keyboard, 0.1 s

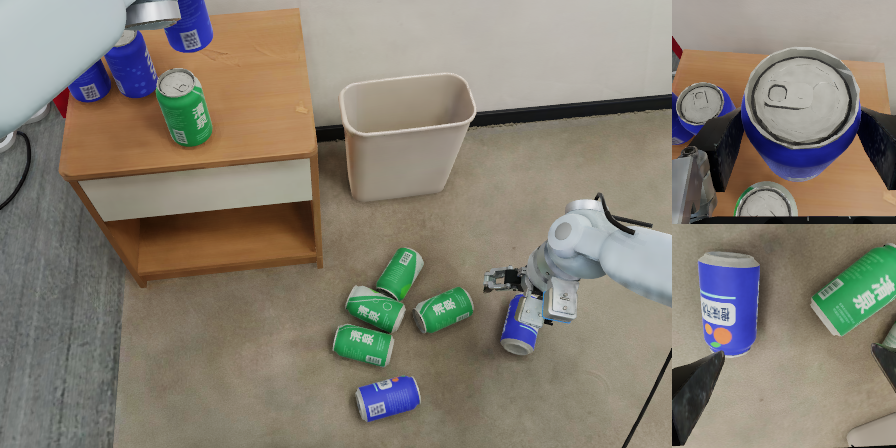R 322 1025 448, -9 98 16, -97 -12 19, 94. L -215 533 678, -13 69 71, 98 -3 21, 66. Camera 1193, 0 86 51, 100 0 0

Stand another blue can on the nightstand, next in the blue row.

R> d8 f6 k2 e1 l1 x1 L> a6 r2 w6 q1 j1 x41
